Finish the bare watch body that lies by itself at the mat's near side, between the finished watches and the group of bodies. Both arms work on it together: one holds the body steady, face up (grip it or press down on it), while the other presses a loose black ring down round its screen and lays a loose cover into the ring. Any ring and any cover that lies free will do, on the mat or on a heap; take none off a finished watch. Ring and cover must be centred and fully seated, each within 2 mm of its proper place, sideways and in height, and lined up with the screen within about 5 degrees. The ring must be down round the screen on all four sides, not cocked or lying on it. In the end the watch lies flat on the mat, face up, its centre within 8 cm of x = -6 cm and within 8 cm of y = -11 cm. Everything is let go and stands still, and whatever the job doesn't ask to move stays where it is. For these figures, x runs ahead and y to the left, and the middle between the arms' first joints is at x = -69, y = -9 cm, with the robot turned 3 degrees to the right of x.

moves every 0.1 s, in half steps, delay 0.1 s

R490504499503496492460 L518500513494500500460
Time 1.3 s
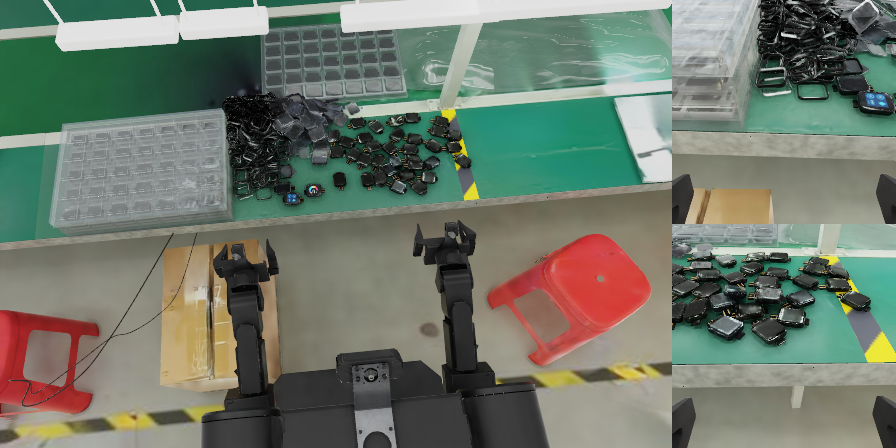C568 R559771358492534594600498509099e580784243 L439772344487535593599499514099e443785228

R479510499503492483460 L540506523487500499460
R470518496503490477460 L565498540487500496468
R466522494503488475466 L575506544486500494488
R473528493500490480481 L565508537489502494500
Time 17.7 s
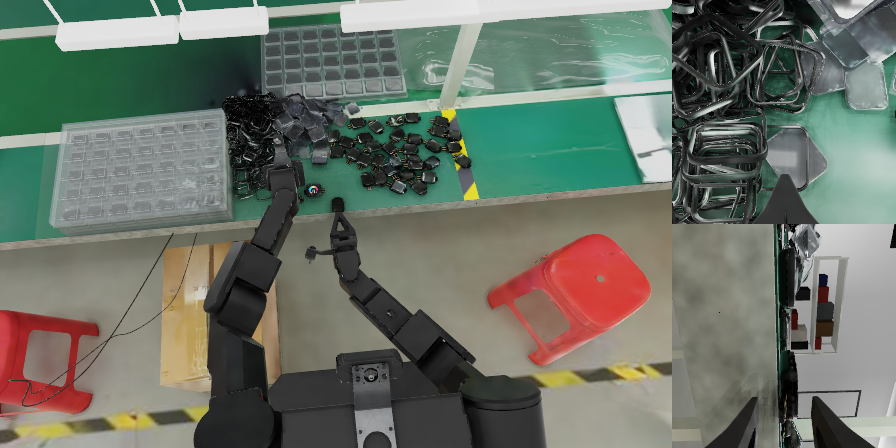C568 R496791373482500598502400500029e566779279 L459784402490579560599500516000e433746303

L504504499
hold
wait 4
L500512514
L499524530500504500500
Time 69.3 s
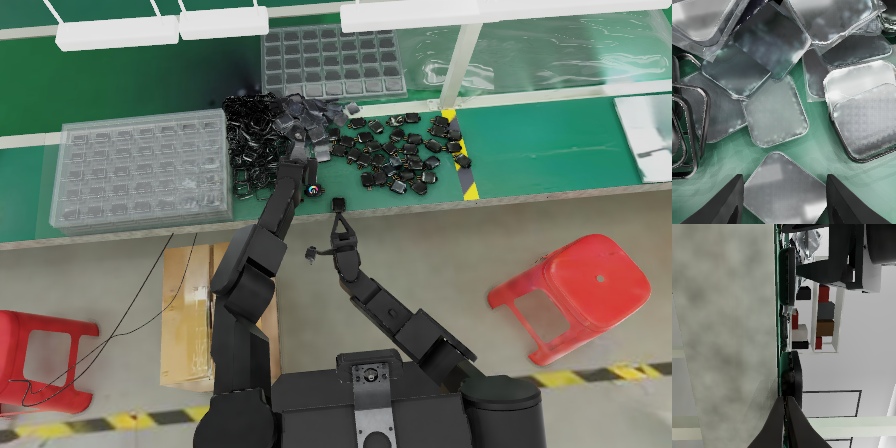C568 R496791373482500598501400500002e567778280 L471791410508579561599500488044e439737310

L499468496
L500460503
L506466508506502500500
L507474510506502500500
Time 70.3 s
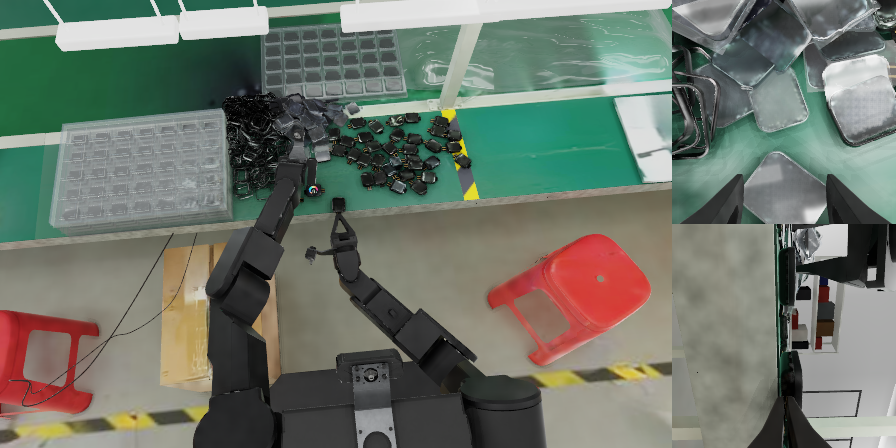C568 R496791373482500598501400500002e567778280 L470788408507580560599500488044e436738309

L499490504
L499492504
L497494503
L499494504
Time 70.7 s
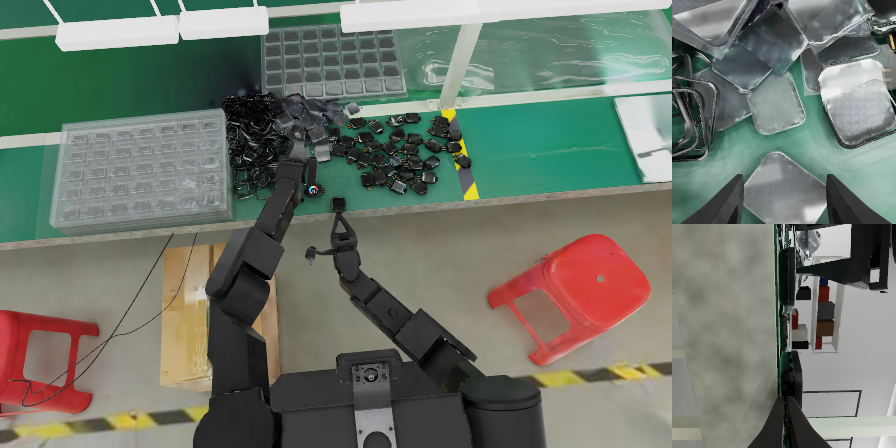C568 R496791373482500598501400500002e567778280 L471787409507580560599500488044e436738309

hold
hold
hold
hold
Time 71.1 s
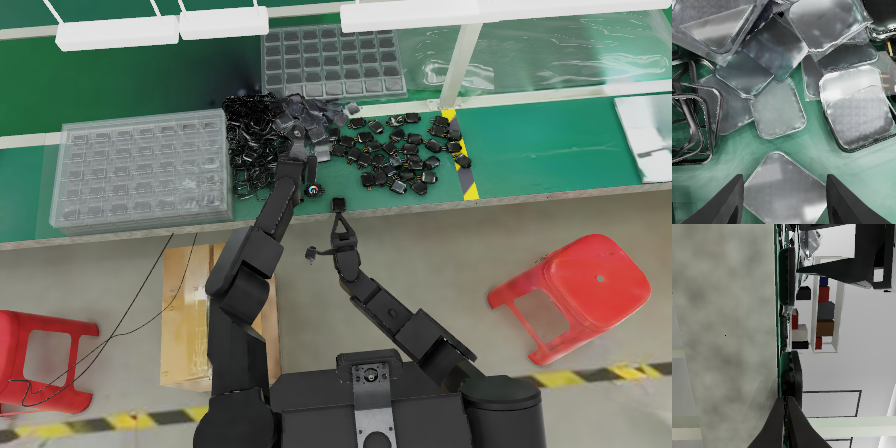C568 R496791373482500598501400500002e567778280 L470786409507579561599500488044e436737309

hold
L511500486499510499500
L521498473499520499500
L528496463501526499500
L537506452499528499500
L542508446497530497500
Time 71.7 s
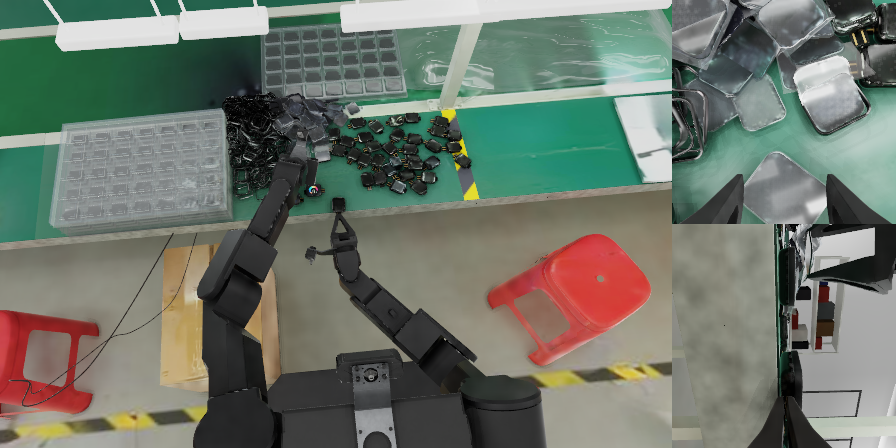C568 R496791373482500598501400500002e567778280 L472783407513579560597501477044e432738308

L542500449500530497500
L540498452500530497500
L540502449499530499500
L537502449499528499500
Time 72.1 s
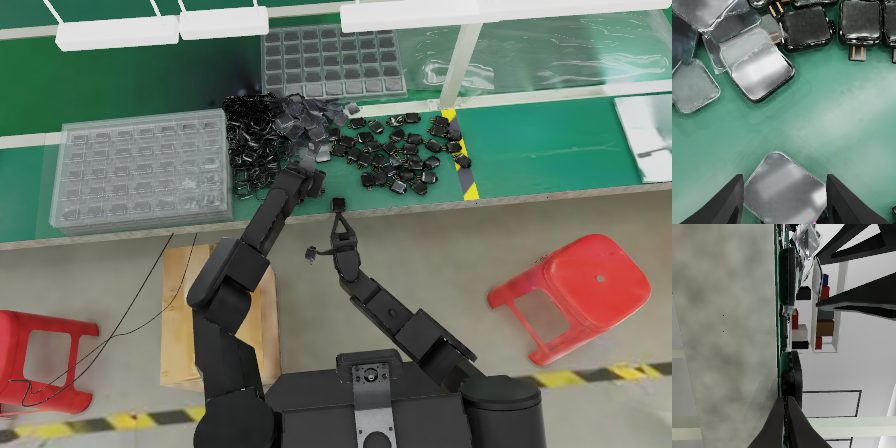C568 R496791373482500598501400500002e567778280 L480782397527579555589501455044e426740304

L538502448497528497500
L537502449499530499500
L540502449499530499500
L535500451496528499500
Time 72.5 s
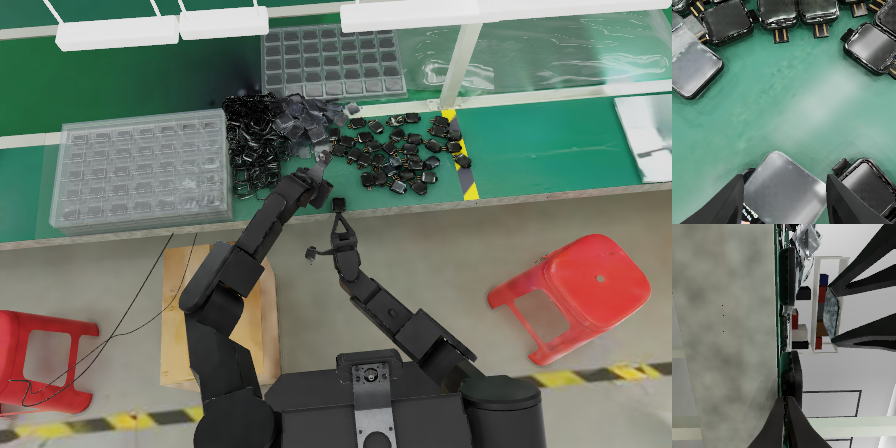C568 R496791373482500598501400500002e567778280 L487781389538579549578501437044e423740302

L534500452496526499500
L521502470499516499500e497510492
L520504475500514497500e500512492
L523508472500514497500
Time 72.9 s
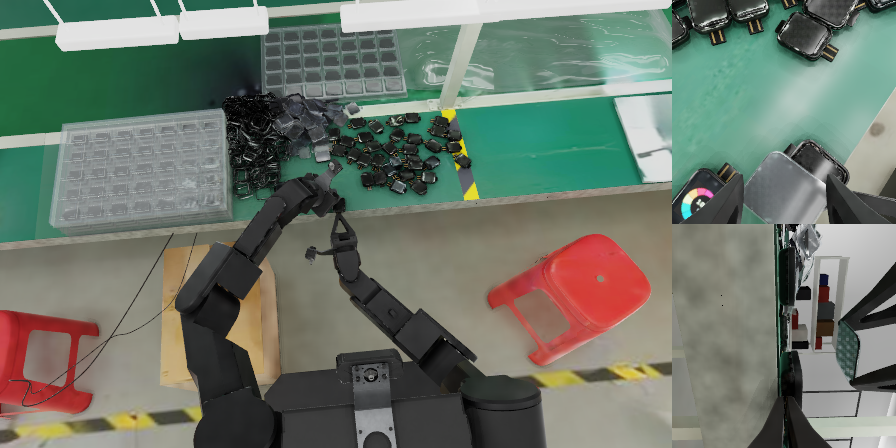C568 R496791373482500598501400500002e567778280 L492780382545579541567501426044e421740301

L521508476499512499500
L514516486497506500500
L511522492
L513526493
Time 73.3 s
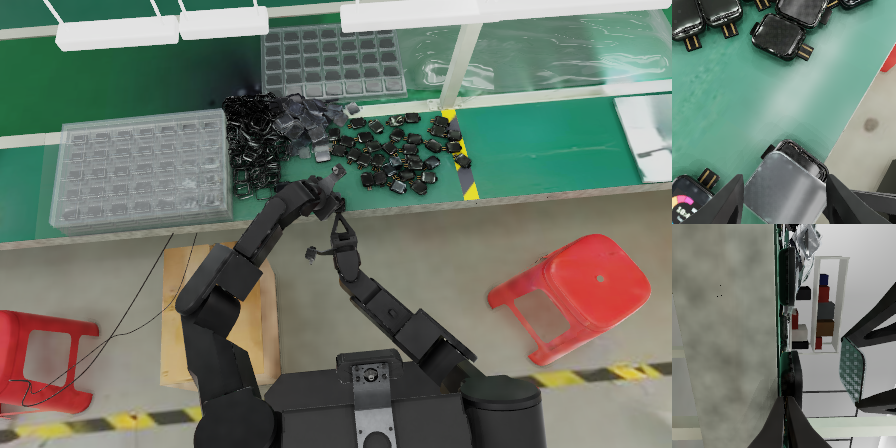C568 R496791373482500598501400500002e567778280 L494780380547579539563501422044e421740301

L511528492
L514530492
L520530492
L523528492
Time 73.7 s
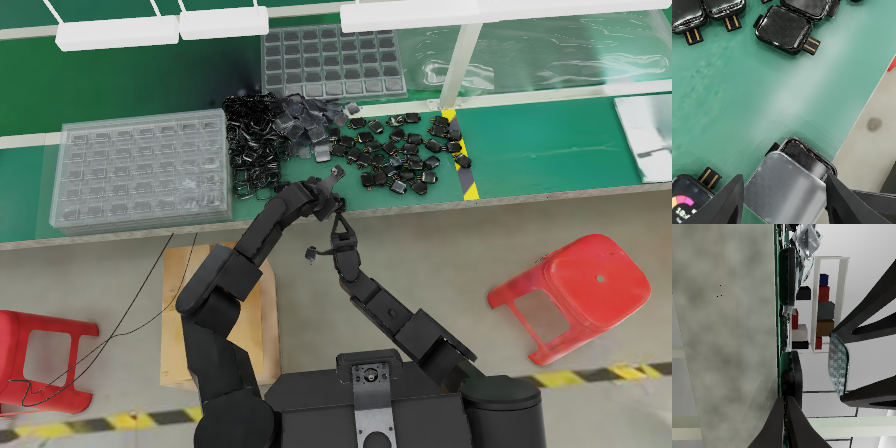C568 R496791373482500598501400500002e567778280 L494782380546579540563502423044e422741301

L523522489
L520516489
L517514489
L517514489
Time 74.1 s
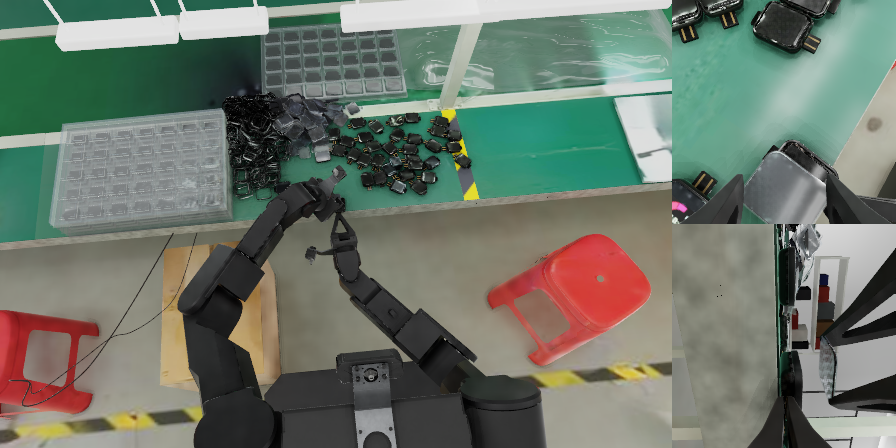C568 R496791373482500598501400500002e567778280 L494784380546579539563501423044e422741301

L517514489
L513512493
L506506497
hold
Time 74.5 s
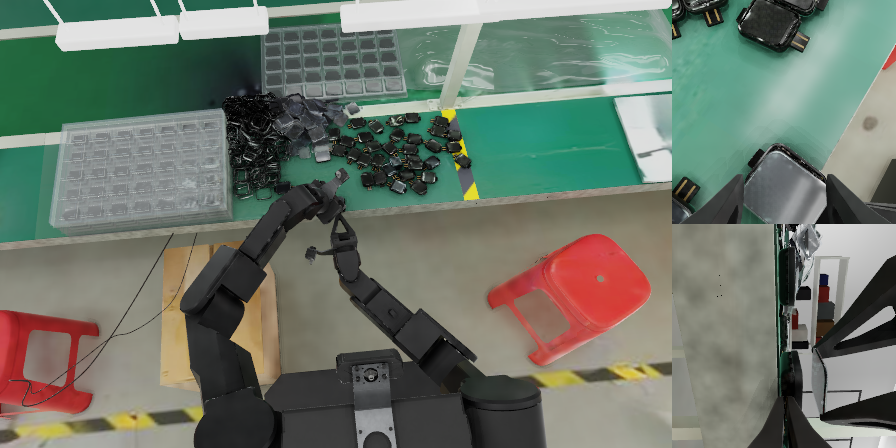C568 R496791373482500598501400500002e567778280 L496785379547580538563500422044e423742301

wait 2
L503504500
L503506503
L504508501
L503508500
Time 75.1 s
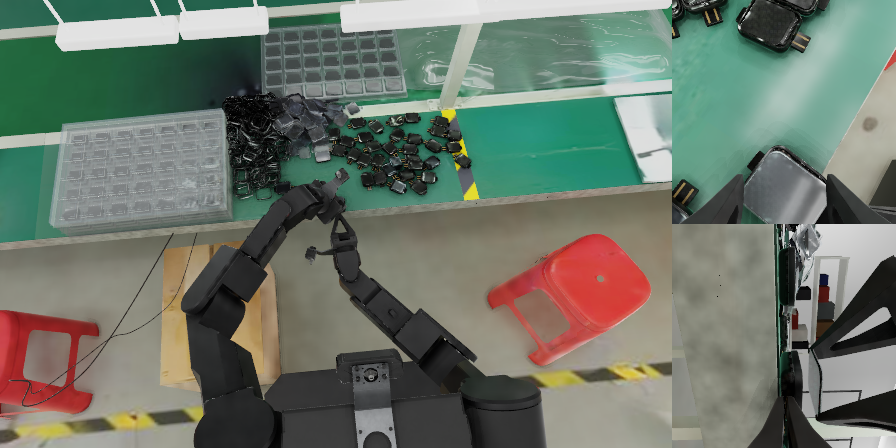C568 R496791373482500598501400500002e567778280 L496786379547580538563500422044e424742301

L503506500
L503506500
L503506500
L503504500
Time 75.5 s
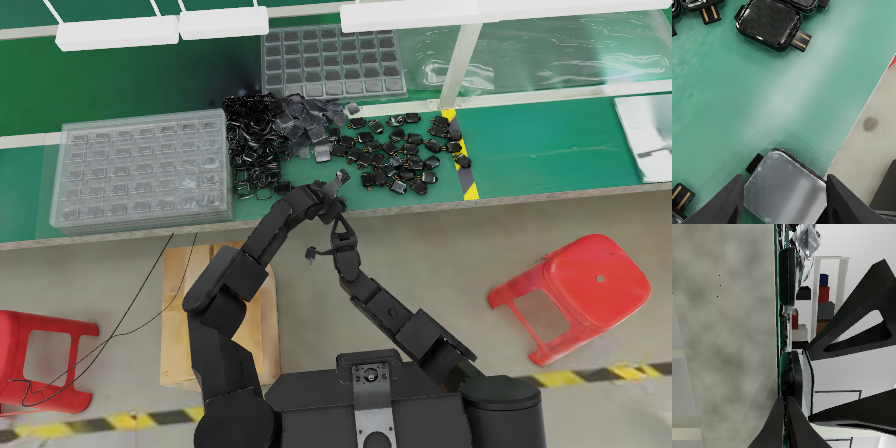C568 R496791373482500598501400500002e567778280 L497787380547580538563500422044e424742301

L501504499
hold
hold
hold
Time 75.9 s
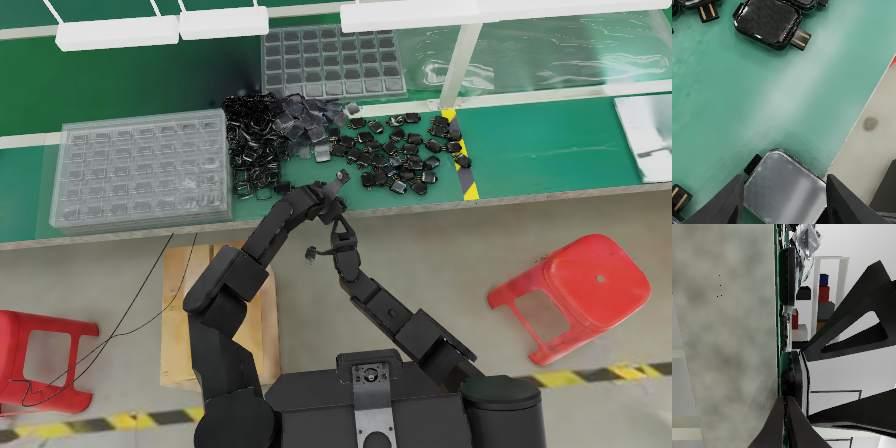C568 R496791373482500598501400500002e567778280 L497788380547580538563500422044e425742301

hold
hold
hold
L503500500
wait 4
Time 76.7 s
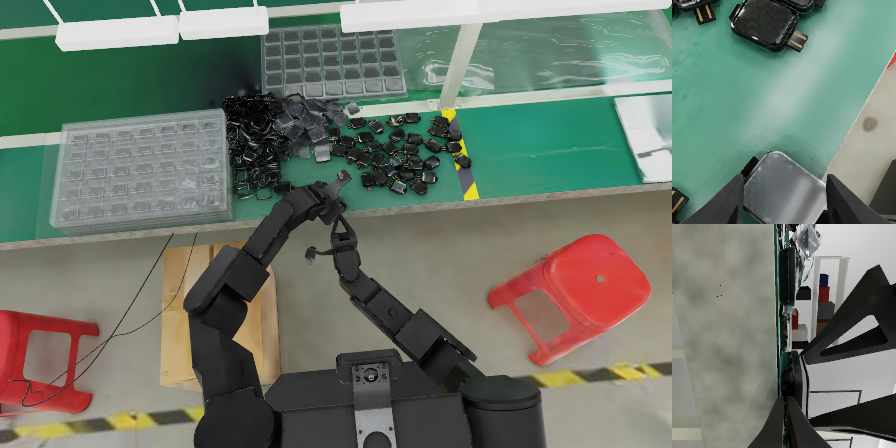C568 R496791373482500598501400500002e567778280 L498788379547580538563500422044e425743302

L496500501
L494500503500496500500
L494500503
hold
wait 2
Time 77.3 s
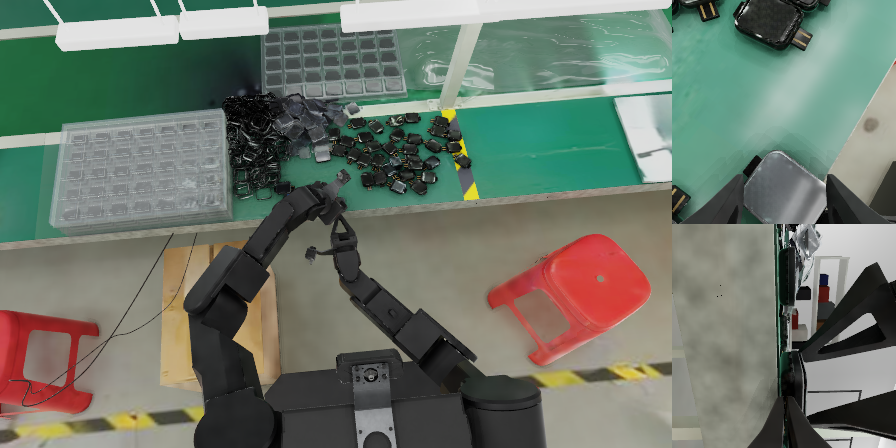C568 R496791373482500598501400500002e567778280 L497788380547580538564500423044e425743301

L497498500500500500514
L497498500500500500513
L496498501500500500508
hold
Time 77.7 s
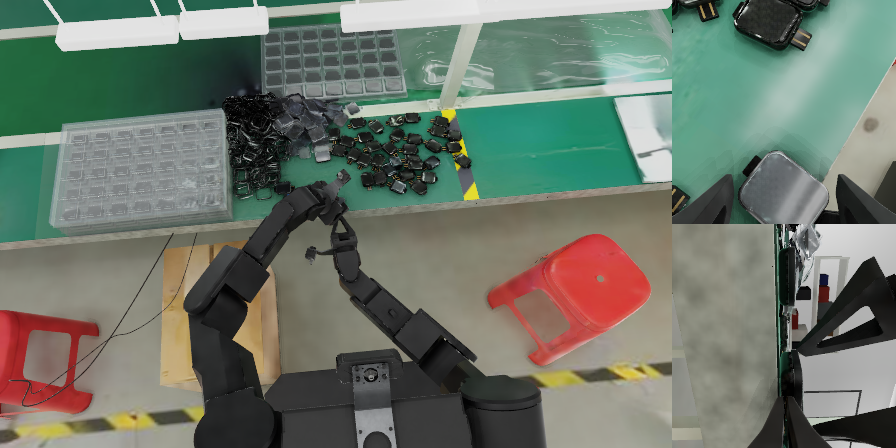C568 R496791373482500598501400500002e567778280 L497788380547580538564500423055e425743301

L493484499
L489470497
L487468496
L480476497
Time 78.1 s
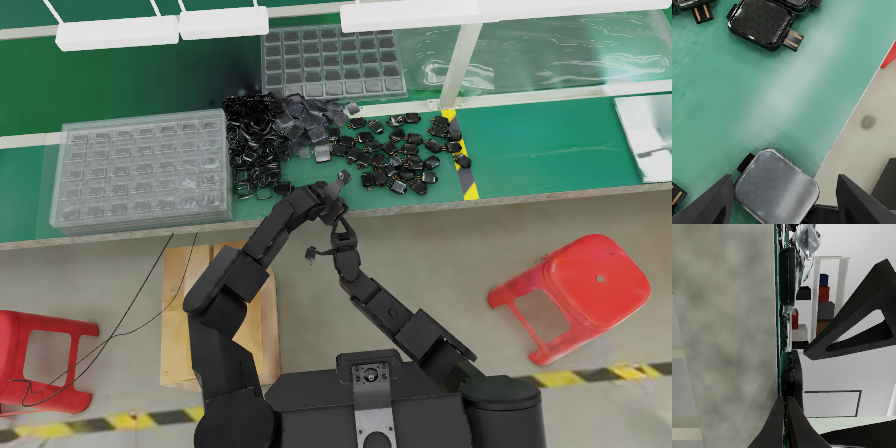C568 R496791373482500598501400500002e567778280 L497786378547580537563500422055e424743301

L480484494
L487490496
L493494496
L494498497
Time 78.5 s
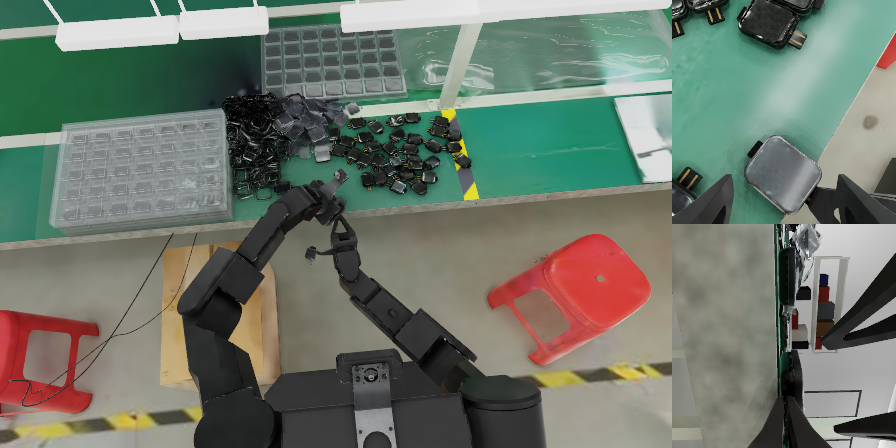C568 R496791373482500598501400500002e567778280 L495784378547580538563501422055e422742300

L493496499
L492496500
L492496500
L493498501
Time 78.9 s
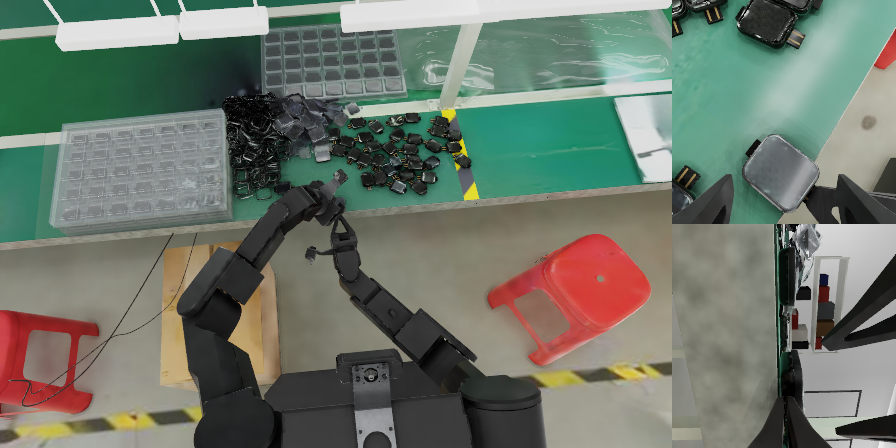C568 R496791373482500598501400500002e567778280 L495784378547580538563500422055e422742300

hold
hold
hold
L507500501499508504460
L513500501496516507460
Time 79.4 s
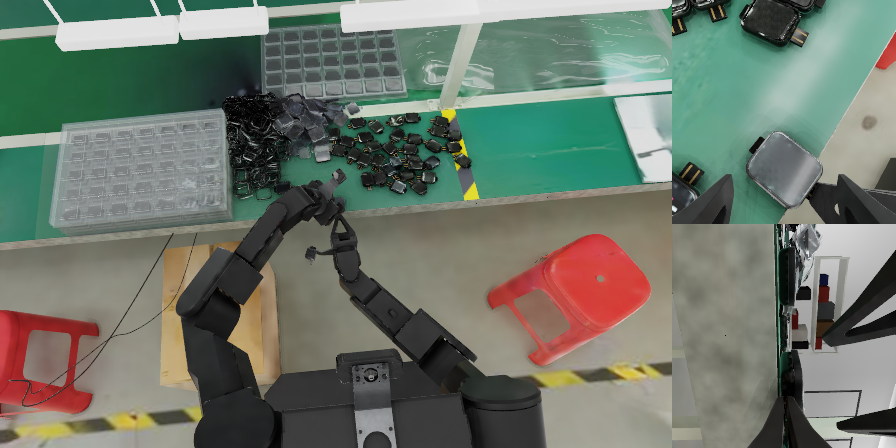C568 R496791373482500598501400500002e567778280 L495784377547580538562500422048e422742300

L516498510494520511460
L524494516493522516480
L535496513493526516500
L535498513493526516500
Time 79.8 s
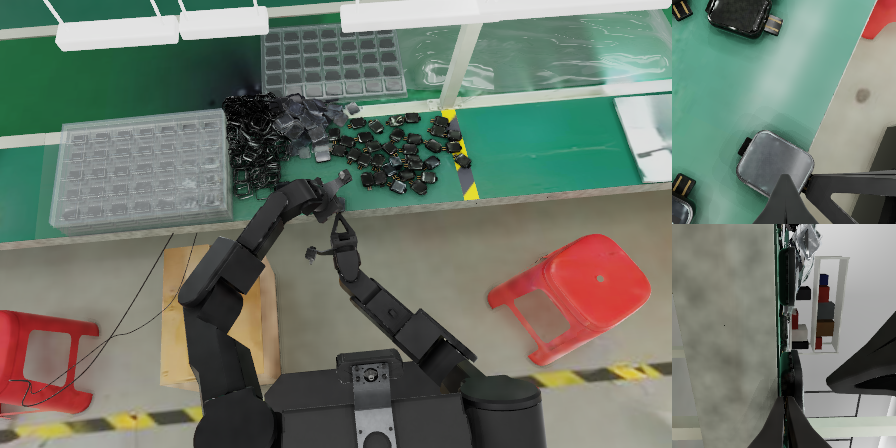C568 R496791373482500598501400500002e567778280 L495784377546585528552500414000e423737304

L527502513492524517500
L525500514493524518500
L525500514494522517500
L524500513497520514500
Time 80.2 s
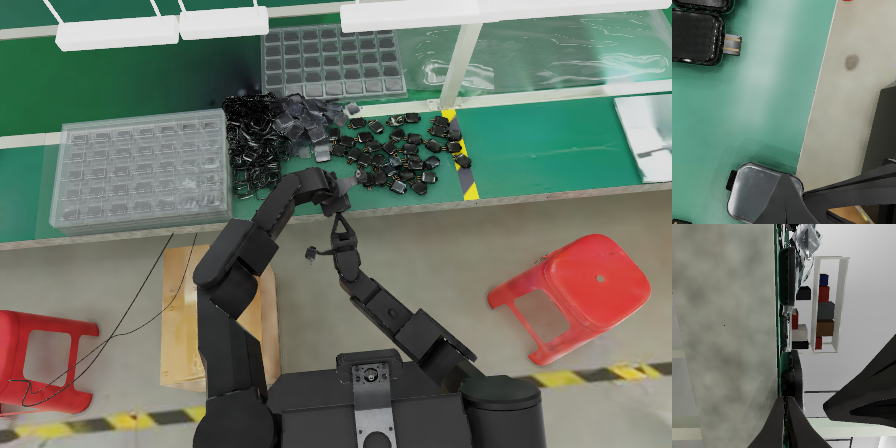C568 R496791373482500598501400500002e567778280 L501784377539591513531500405000e434729313

L517502511499516513500
L513504513500514514500
L510508510500508508500
L510508507
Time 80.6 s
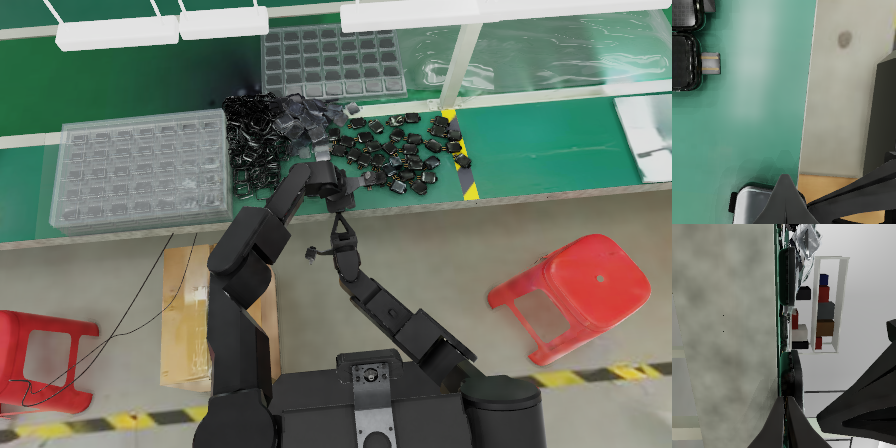C568 R496791373482500598501400500002e567778280 L504785378534594507520500402000e441724317

L503514503
L504512501
L507506501
L510502501
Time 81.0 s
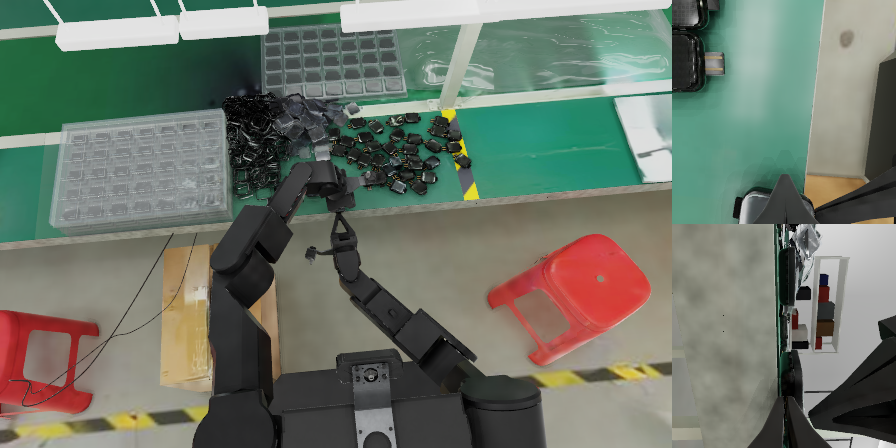C568 R496791373482500598501400500002e567778280 L503787379534594507520500402000e443723317

L511502500
L511502500
L511502500
L508500500
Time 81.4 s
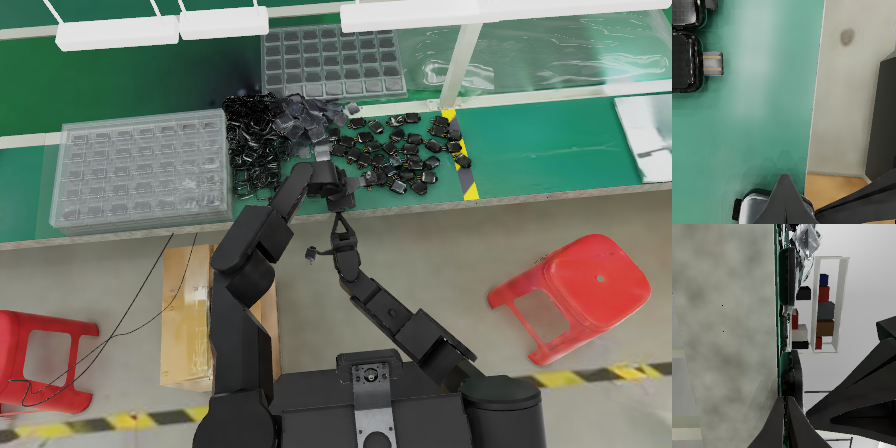C568 R496791373482500598501400500002e567778280 L504787379533594507519500402000e443723318

hold
hold
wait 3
L501506501499500501500
L499510501
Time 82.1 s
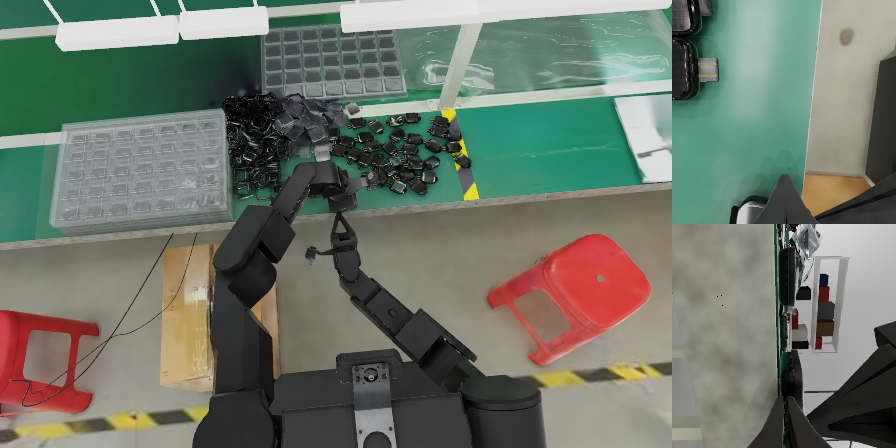C568 R496791373482500598501400500002e567778280 L504788378533594507519500402000e444723318

L500512503
L497510503500498503500
L493506501
L492502500
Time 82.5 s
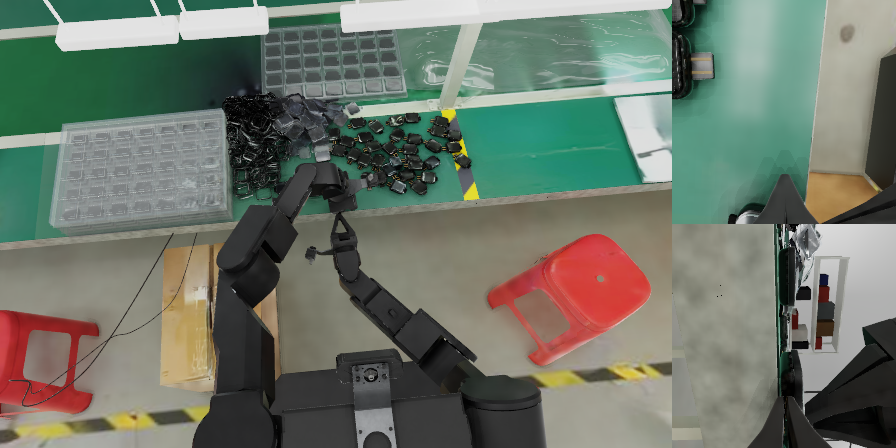C568 R496791373482500598501400500002e567778280 L504790379532595506519500402000e446723318

L489500500
L486498500
L487498501500500497500
L484498501
L479500504
L477500503
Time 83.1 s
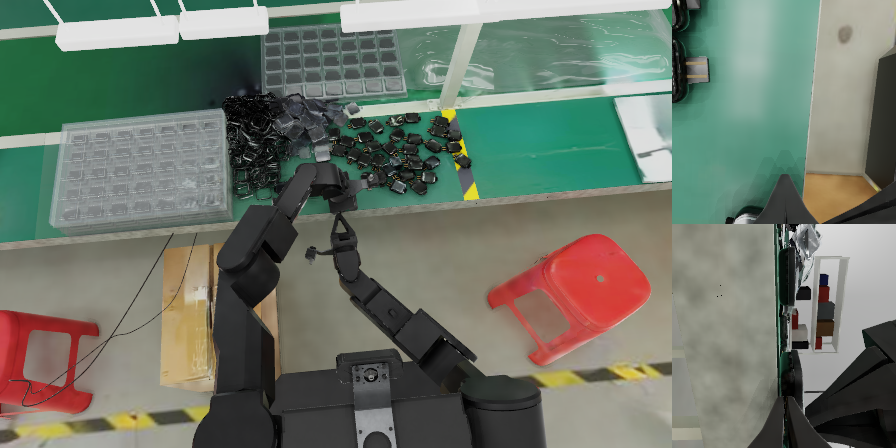C568 R496791373482500598501400500002e567778280 L504790378533594506518500402000e446723318

L477500503
L477500503
L482498504
L483498503
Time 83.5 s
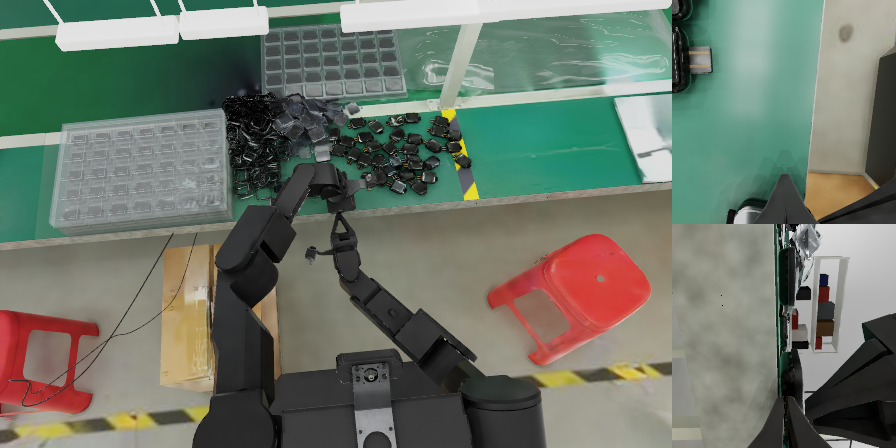C568 R496791373482500598501400500002e567778280 L503790378532594506518500402000e445723318

L483500503
L483498503
L483498503
L486500503
L489500503
L490500501
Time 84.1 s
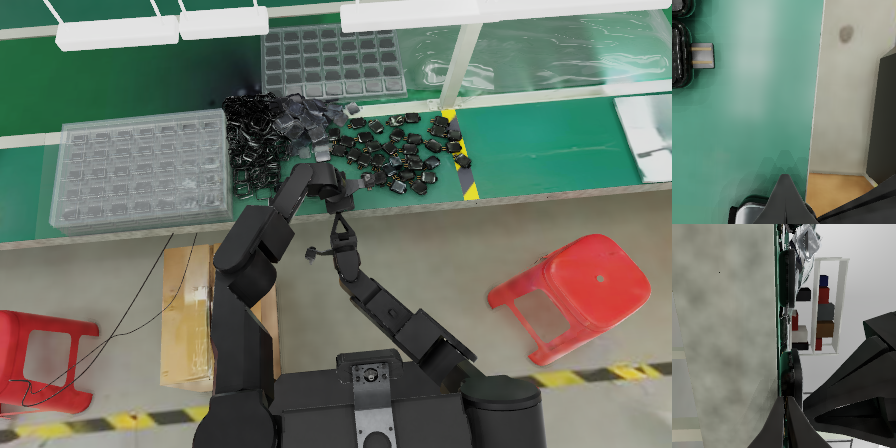C568 R496791373482500598501400500002e567778280 L503790378533594506518500402000e444723318

L492502500
L493502501
L494500503
L496502501
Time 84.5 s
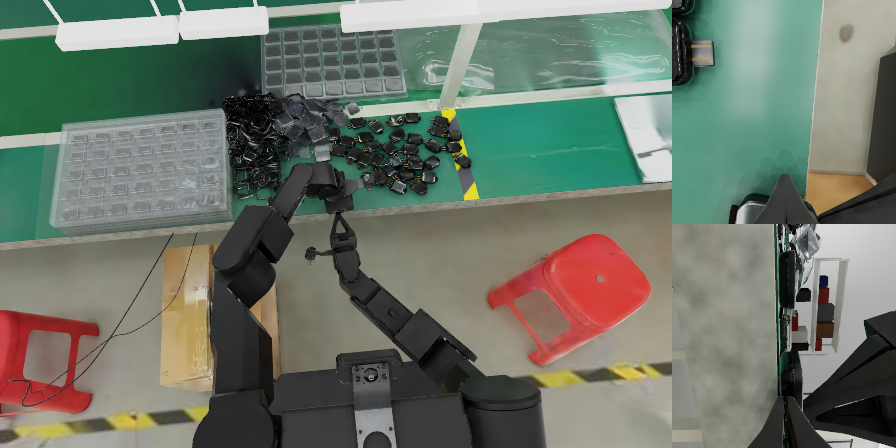C568 R496791372482500598501400500002e567778280 L502790378533594506518500402000e444723318

L494502503
L494502500
L496504501
L501498501
L510494504
L510482504501498501500
L513468504
L514462503
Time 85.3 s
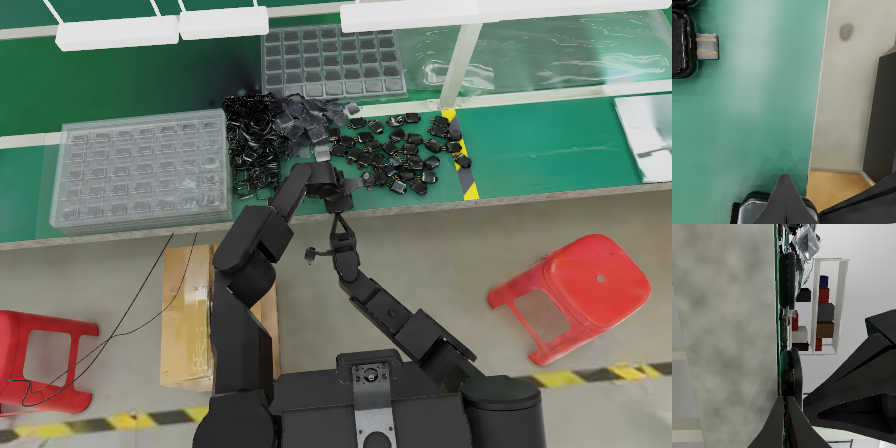C568 R495791372482500598501400500002e567778280 L502789379532595506520499402000e444723318

L517460503504504499500
L528468500504506496500
L538476496504508493500
L535482496503506494500
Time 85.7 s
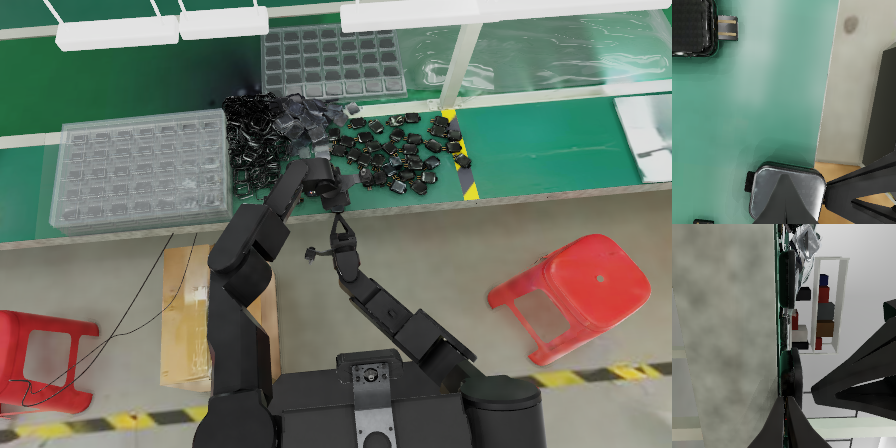C568 R496791372482500598501400500002e567778280 L499786380529596506523500403000e442722318

L534482494503506494500
L533482496503506494500
L534484494503508494500
L525490497501506496500
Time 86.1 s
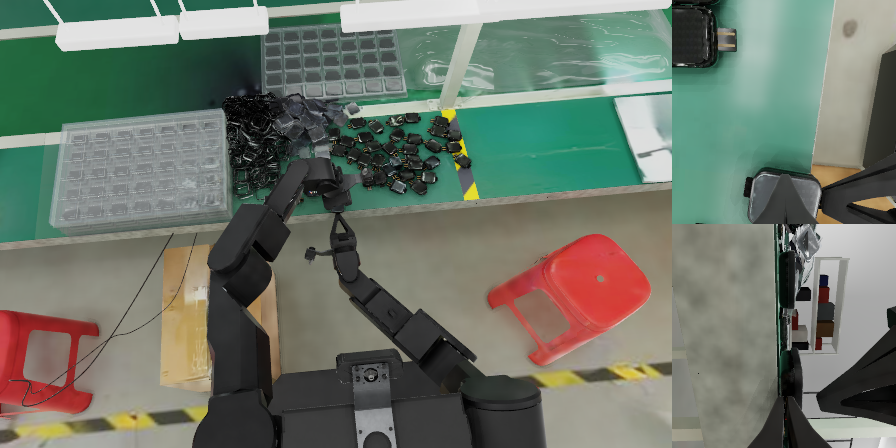C568 R496791372482500598501400500002e567778280 L500785379530595507522500402000e442722318

L518490499
L516492499
L516494499
L513498499
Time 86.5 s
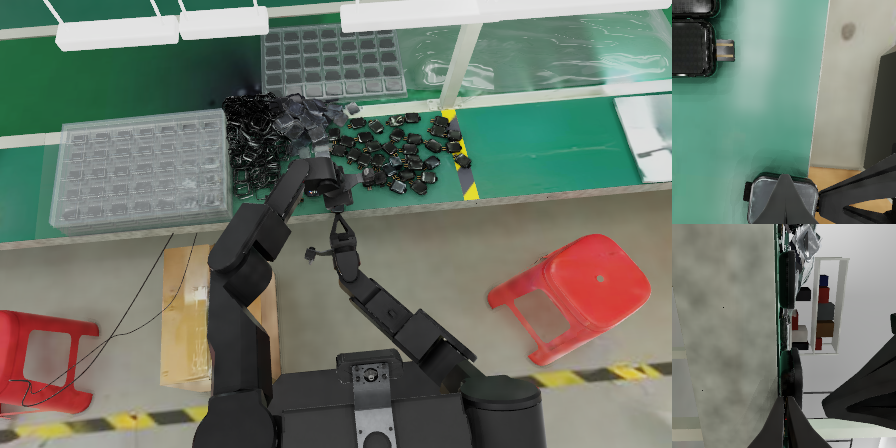C568 R496791372482500598501400500002e567778280 L501784379531595507520500402000e442722318

L506500500
hold
hold
L496502501
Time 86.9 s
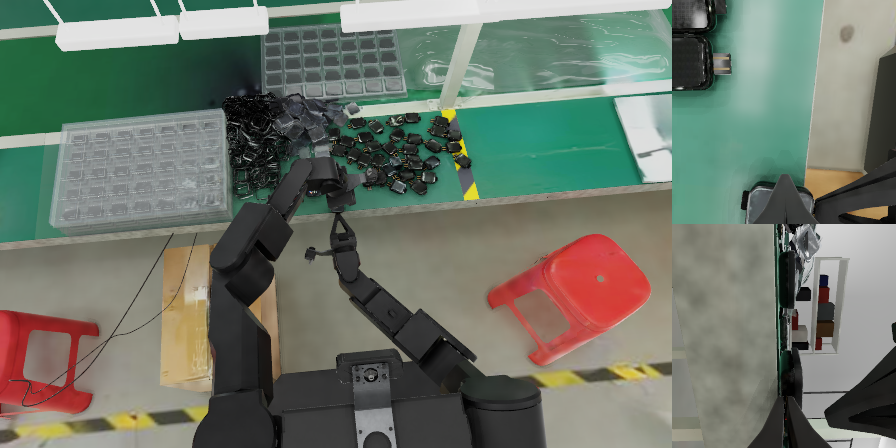C568 R496791372482500598501400500002e567778280 L503784379532595507519500402000e443721318

hold
L496502501
hold
R500500500500500500514 L492484503501500501540
R500500500500500500507 L483466506500500500540
R501500487 L472458511501500499540
R500500475 L448464521503498500530
R501492476 L439480518500496500517
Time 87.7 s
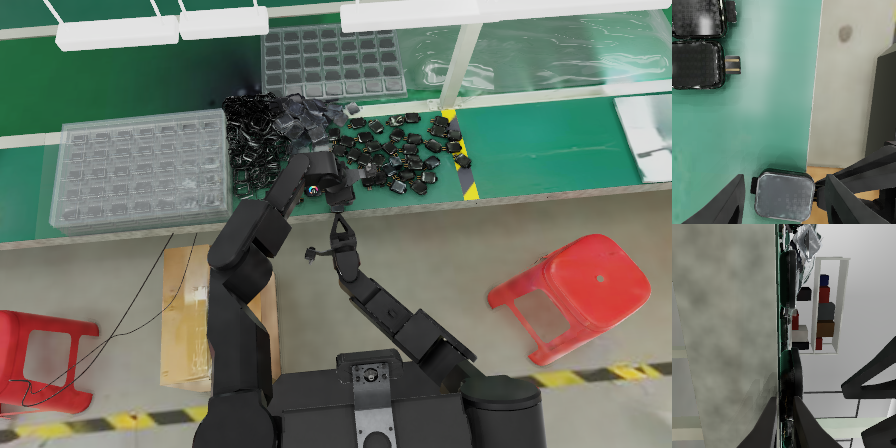C568 R496791372482500598501400500009e567778280 L501778380532595506518501402048e442719318

R503484483 L439488518500496500507
R504480504 L450494513
R499482516 L456496513500494503500
R497490523 L470500507
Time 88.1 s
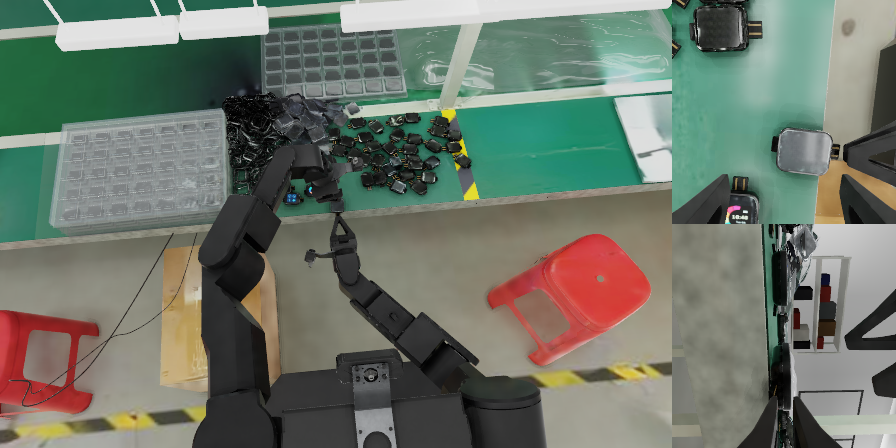C568 R496790370482501598502400501009e568779279 L494775382532595506518501402059e439716318

R499488533 L480502503
R501492533 L482502501
R499496530 L483502503
R494498525 L483502503
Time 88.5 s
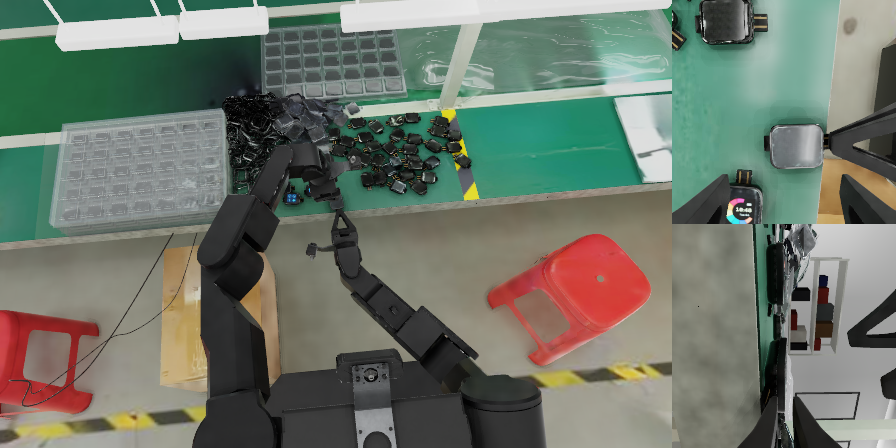C568 R497789375482500598500400500008e567777282 L493775383531595507518501402059e438716318

R493498524 L483502503
R493496516 L484502501
R496498507 L492502500
R494496486
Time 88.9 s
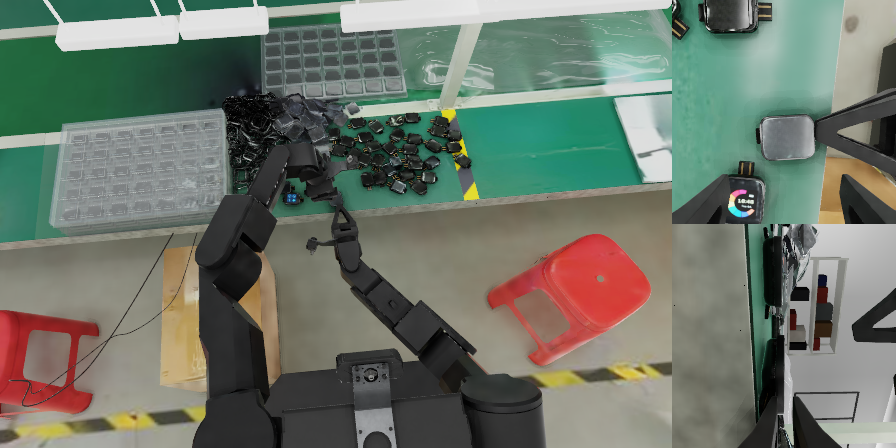C568 R497789378482500598500400500008e566776284 L491775383531595507519501402059e437715318

R496494467
R496488453e520508480
R494492449e521508479
R497492460
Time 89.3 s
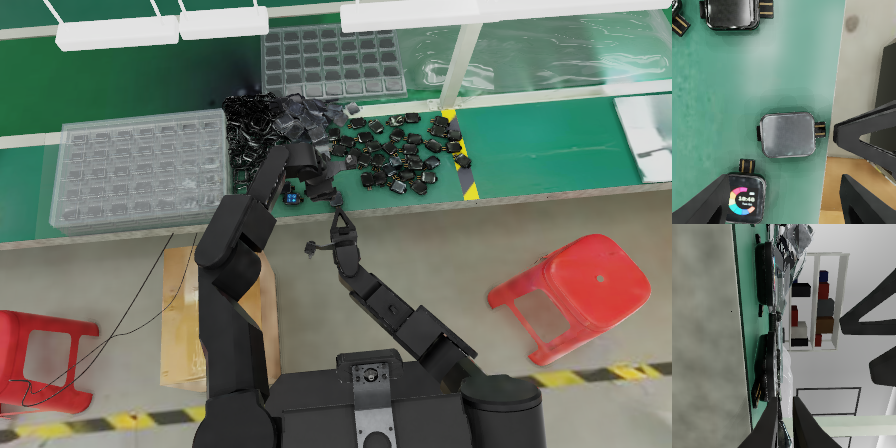C568 R496787374484500599501400500008e567777282 L490775383531595507520501402059e437715318

R497496472
R496498473
R497500475
R499500473
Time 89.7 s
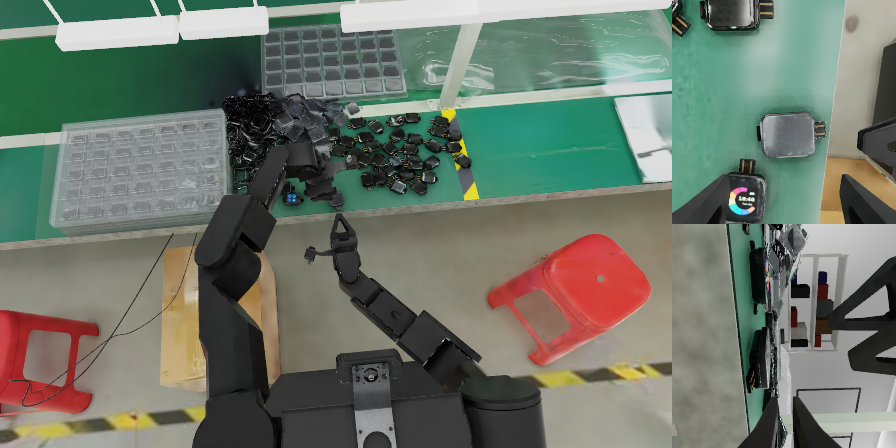C568 R496786370483500599502400500008e569778280 L490775383531595507520501402059e437715318

R497500475
R497500480
R499500479
R499498476
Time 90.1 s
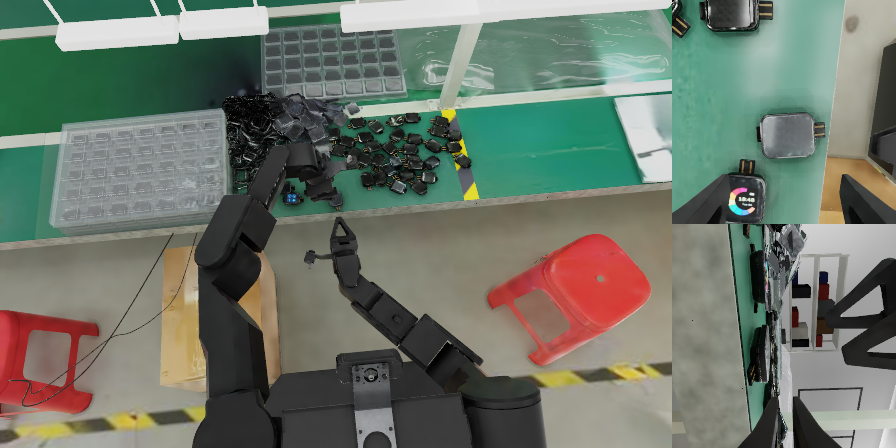C568 R496786368483500599503400501008e570779278 L491775383531595507519501402059e437715318

R499500479
R497500486
R499502490
R499502490
